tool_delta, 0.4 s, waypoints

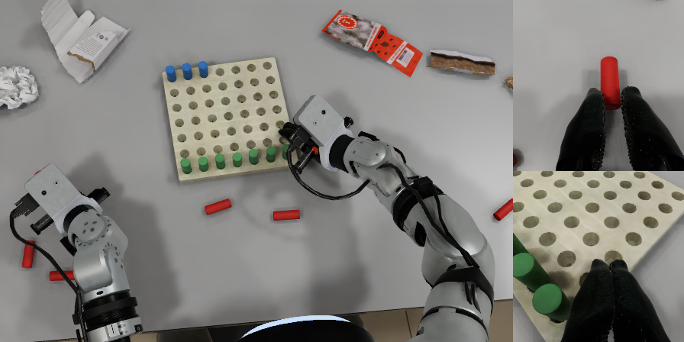R 47 940 402, -70 50 52, 59 -1 80, 0. L -302 936 308, -60 51 61, 72 2 69, 12. Camera 963, 0 94 34, 100 0 0

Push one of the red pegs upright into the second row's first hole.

R493497501501497500500 L513498491501499499488
